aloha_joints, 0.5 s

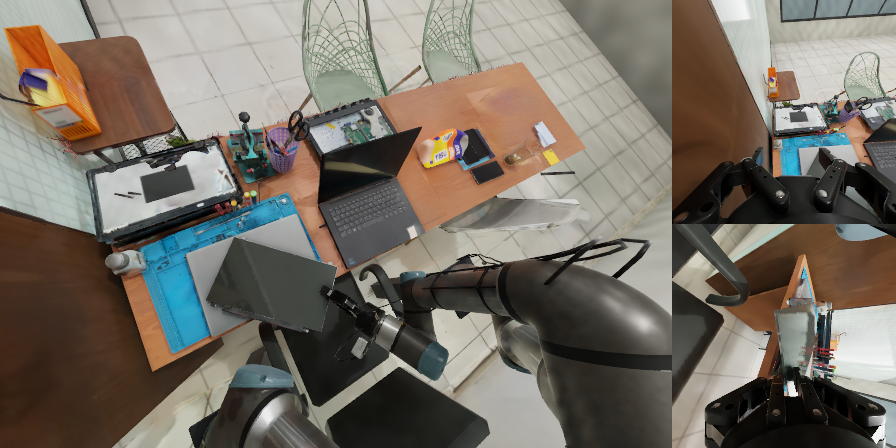R joints 156 -51 142 -234 -122 111, 212 59 55, 76 41 -50, 44 24 86, 18. L joints -47 -51 -108 -85 66 -136, 380 429 462, 56 -3 -83, -9 -100 -3, 88. Camera 268 168 716, 16 -32 -93, -44 -87 22
[-0.816, -0.891, -1.888, -1.490, 1.156, -2.375, 1.00, 2.722, -0.889, 2.473, -4.089, -2.122, 1.939, 0.21]

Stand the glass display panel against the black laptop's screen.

[-0.816, -0.891, -1.888, -1.490, 1.156, -2.375, 1.00, 2.611, -1.416, 2.447, -3.566, -1.990, 1.834, 0.00]
